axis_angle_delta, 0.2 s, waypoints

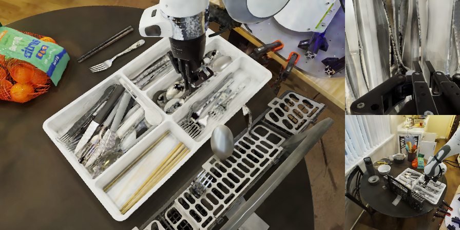R 407 -29 38, 1 19 -98, 1 98 19, 12. Camera 668 192 536, -31 -34 -89, -75 66 0

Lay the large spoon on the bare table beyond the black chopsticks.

position: 0.1 0.2 -1.0; rotation: 0.54 0.64 -0.55 0.3; gripper: 1.2
